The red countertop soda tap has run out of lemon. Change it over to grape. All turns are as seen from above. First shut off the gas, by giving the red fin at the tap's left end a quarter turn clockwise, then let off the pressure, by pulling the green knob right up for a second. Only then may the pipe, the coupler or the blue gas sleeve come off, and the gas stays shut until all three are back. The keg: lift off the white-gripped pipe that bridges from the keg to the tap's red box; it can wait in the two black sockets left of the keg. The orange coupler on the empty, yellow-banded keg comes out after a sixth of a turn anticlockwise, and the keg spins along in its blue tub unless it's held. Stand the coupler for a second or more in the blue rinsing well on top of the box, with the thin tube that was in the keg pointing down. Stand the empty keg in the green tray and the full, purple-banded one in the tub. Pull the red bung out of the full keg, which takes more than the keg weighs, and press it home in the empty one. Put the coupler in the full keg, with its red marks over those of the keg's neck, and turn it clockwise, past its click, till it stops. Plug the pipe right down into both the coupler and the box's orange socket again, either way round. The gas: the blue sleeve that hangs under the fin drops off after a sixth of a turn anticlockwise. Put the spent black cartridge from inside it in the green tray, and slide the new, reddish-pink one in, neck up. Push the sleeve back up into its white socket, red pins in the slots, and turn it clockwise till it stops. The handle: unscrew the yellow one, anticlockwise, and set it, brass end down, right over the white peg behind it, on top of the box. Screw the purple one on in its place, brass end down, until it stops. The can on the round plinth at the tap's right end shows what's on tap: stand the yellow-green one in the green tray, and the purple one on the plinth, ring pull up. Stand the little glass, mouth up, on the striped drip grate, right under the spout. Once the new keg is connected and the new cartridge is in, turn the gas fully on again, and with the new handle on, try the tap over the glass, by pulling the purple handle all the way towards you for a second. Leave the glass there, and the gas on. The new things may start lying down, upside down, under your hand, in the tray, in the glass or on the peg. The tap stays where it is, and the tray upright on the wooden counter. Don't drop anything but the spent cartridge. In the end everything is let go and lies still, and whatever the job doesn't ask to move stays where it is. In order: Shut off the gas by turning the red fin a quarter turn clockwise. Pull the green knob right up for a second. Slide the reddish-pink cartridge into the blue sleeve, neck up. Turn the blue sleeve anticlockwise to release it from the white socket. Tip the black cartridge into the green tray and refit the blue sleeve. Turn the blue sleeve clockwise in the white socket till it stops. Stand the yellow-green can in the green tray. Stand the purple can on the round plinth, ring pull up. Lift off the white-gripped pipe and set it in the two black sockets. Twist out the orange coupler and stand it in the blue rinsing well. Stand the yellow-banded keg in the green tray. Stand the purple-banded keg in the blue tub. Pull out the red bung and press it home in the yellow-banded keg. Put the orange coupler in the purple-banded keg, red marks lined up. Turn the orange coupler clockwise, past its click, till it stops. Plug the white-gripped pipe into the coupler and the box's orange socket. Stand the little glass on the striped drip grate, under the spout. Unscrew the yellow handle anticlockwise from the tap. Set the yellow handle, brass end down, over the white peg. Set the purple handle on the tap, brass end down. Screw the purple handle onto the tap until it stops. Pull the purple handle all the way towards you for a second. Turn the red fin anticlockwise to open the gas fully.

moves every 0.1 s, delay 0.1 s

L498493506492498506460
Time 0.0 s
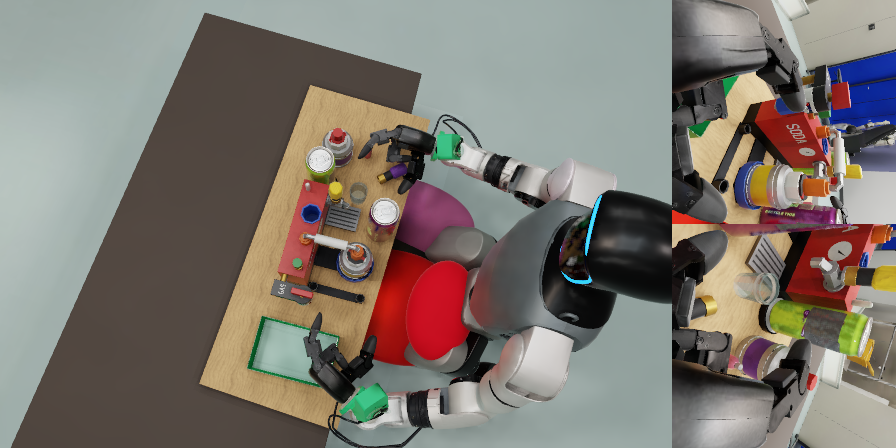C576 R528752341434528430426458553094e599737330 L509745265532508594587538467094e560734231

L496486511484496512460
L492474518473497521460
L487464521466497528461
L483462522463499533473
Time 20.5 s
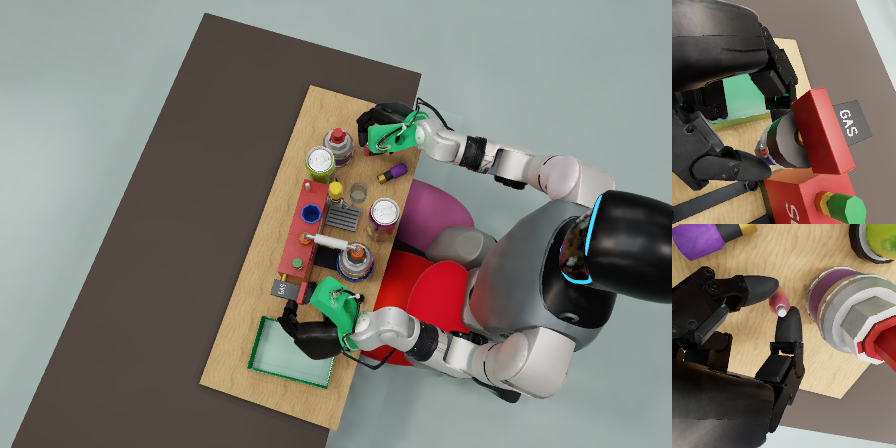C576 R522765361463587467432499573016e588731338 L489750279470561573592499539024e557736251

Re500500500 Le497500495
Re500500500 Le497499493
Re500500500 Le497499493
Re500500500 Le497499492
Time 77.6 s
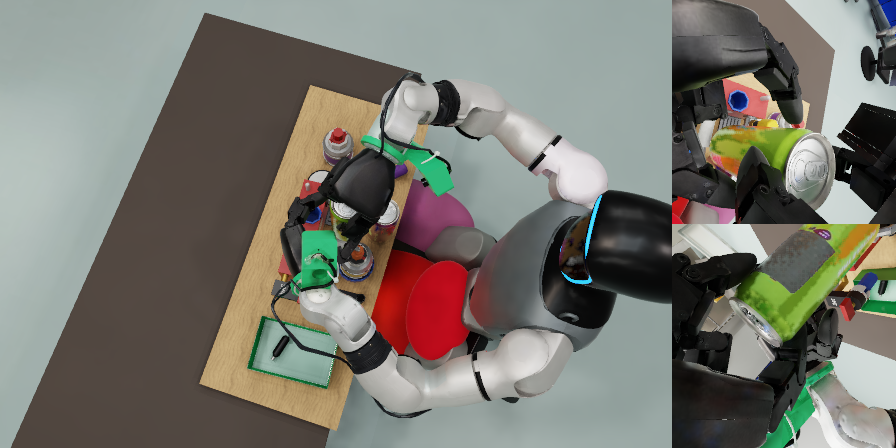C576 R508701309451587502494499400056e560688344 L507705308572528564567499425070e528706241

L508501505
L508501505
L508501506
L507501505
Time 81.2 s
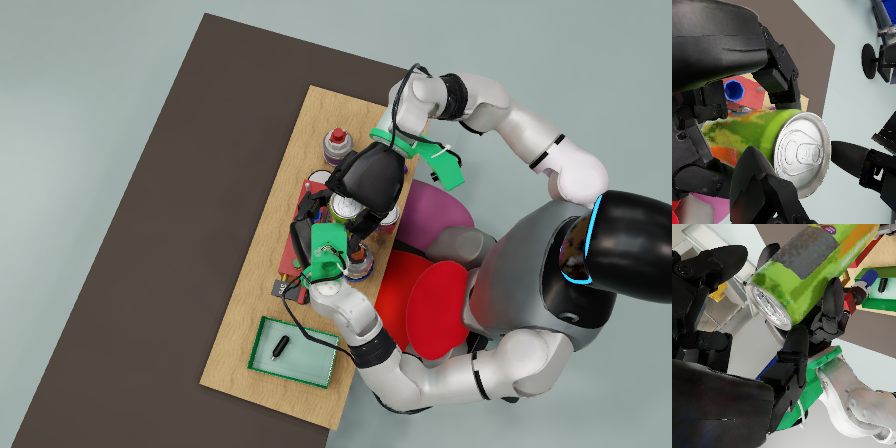C576 R513693309451587503493499400068e564686347 L510706310572527564567498426056e530709239

R528481507472516483500 L500498470504491496490
R528491512462522478500 L498502451506483493490
R526497515459524477500 L497504442507479493490
R522504518458525478500 L494510438505474494490
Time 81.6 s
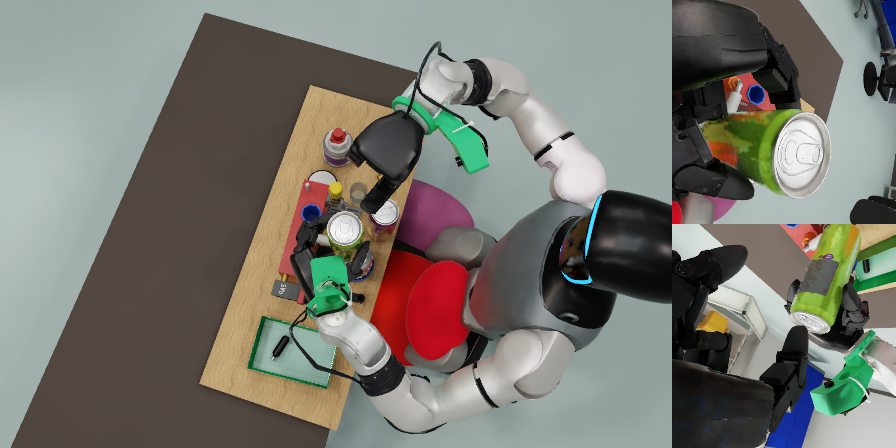C576 R522691315470593478463468413068e575690354 L509709295560519578580494440056e536713229

R520508520457526479500 L492513439504471495490
R517513521457526480500 L487521442501469496490
R516515523457527481500 L483526444499467496490
R515518522457527482500 L478533450496467499490
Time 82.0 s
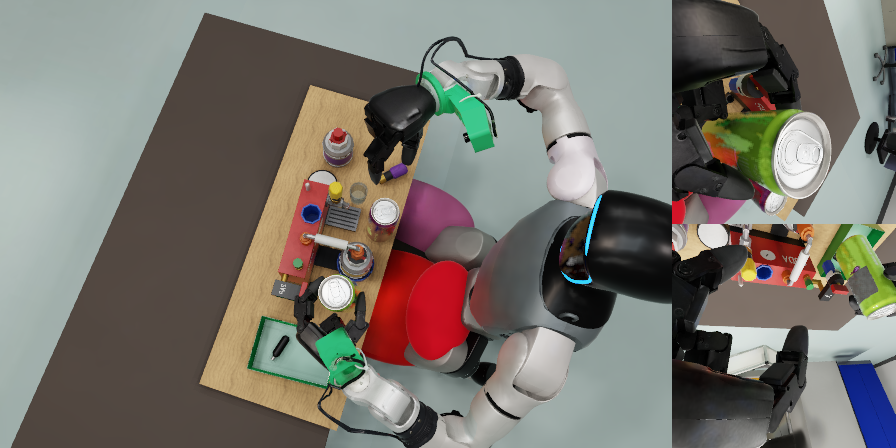C576 R529698324480578441426448457068e593696359 L504718273528516595596488474056e551720218

R514520522458527483500 L475539455494467501490
R511524520458527484500 L471547462492469504490
R509527520458527484500 L469555466491470505490
R505532518458527484500 L473557476491477507490
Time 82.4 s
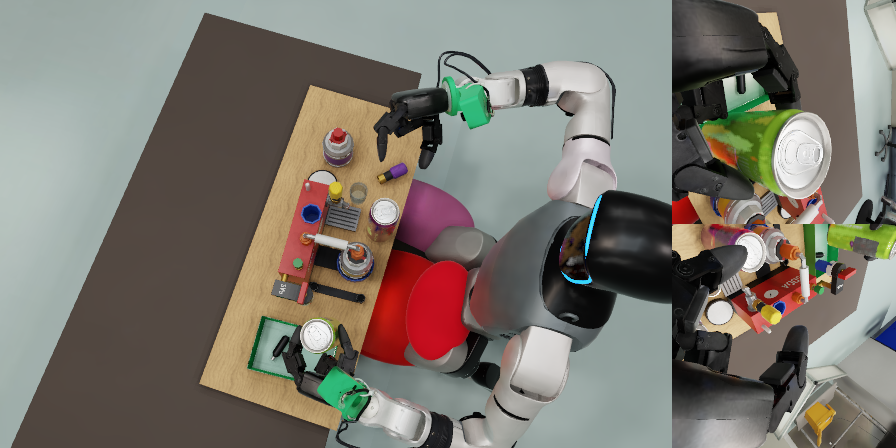C576 R534710333469546417409462514069e607700358 L493732260489520597599490513056e559726218

R502537517458527484500 L478558485491483508490
R498537512463523485500 L489549492493492505490
R497539509469519485500 L497539497494498503490
R498526505483510490500 L503523500496501500490
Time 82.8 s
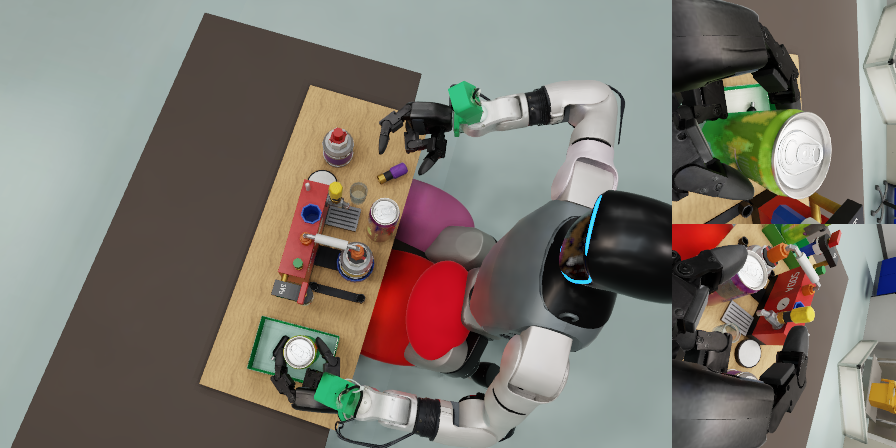C576 R533722337448512416415493552069e612707356 L487749255472525593596498529056e561731224

R501514502493504495500 L504512502497502500490
R502505500 L505505503
R502502498 L505504503
R502502498 L505504503
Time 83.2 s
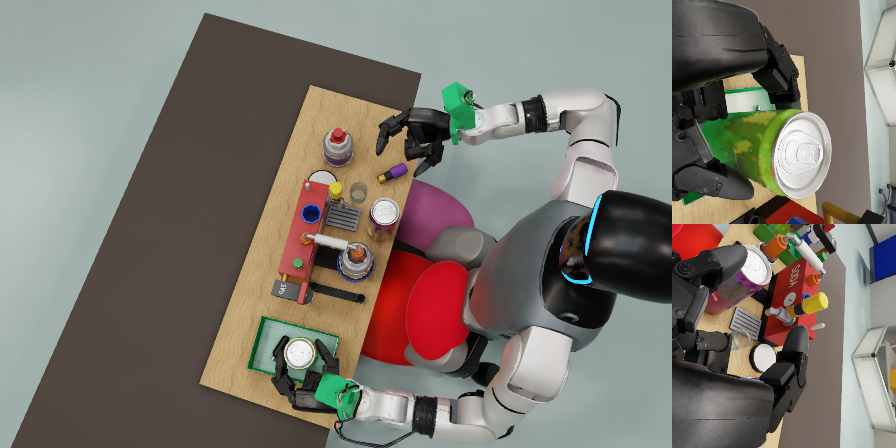C576 R533726338444509417417500556069e612710355 L487751255472526593596498529056e561731225

R502502498 L505504502
R502501498 L504503502
R501500498 L502502501
hold
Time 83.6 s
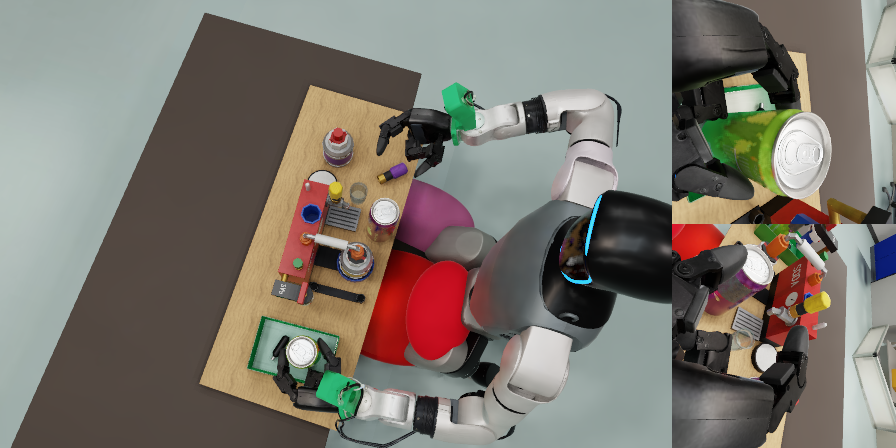C576 R533726338444509417417501556069e612710354 L488752256474527593596498528056e561731225

hold
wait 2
L495500502
L490500504
L486500505
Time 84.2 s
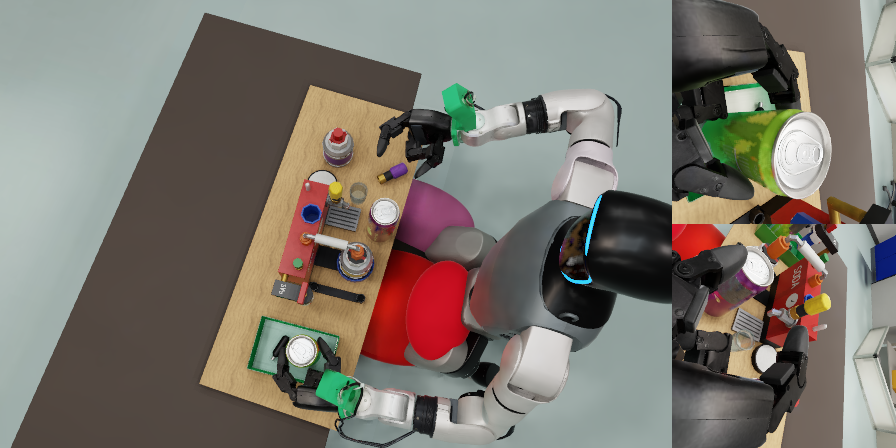C576 R533726338445509417417501556069e612710354 L486751257474527593596499527056e560731226

L486501505
L487502506501499500490
L487502506
L491501504
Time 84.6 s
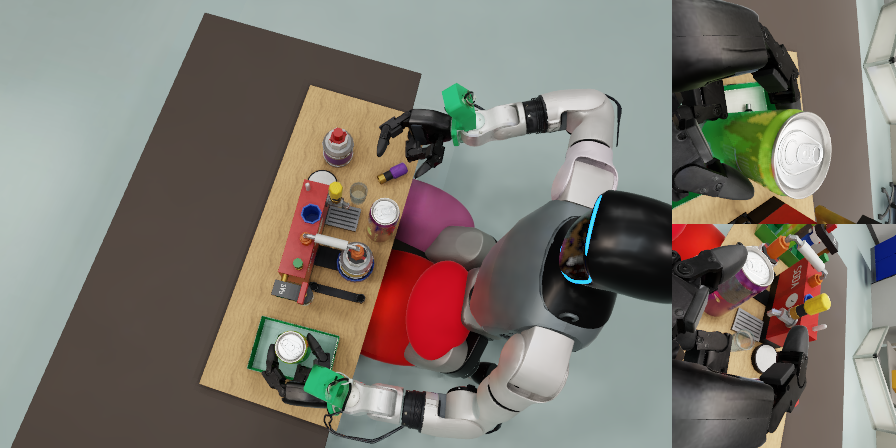C576 R533726338445509417417501556069e612710354 L481751259473526593596499528056e555731228

L492501504
L492500505
L491499506500501501490
L493499504
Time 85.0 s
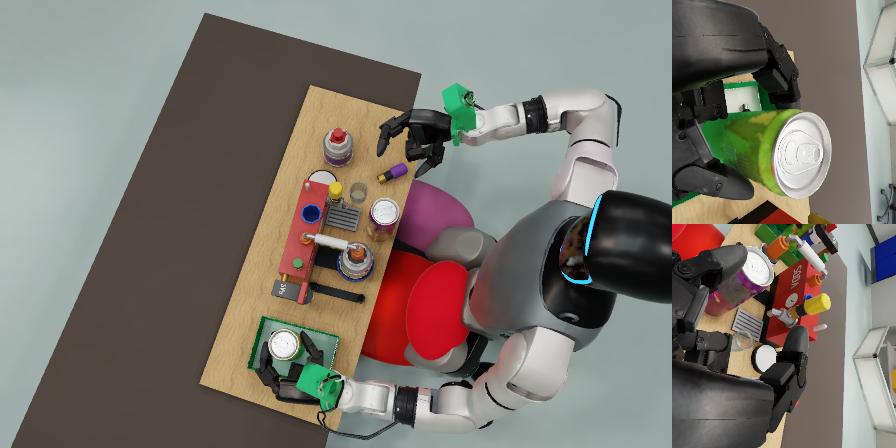C576 R533726338445509417417501556069e612710354 L478752259473527593596499528056e552730230

L494500504
L493501505
L492501506
L495500505
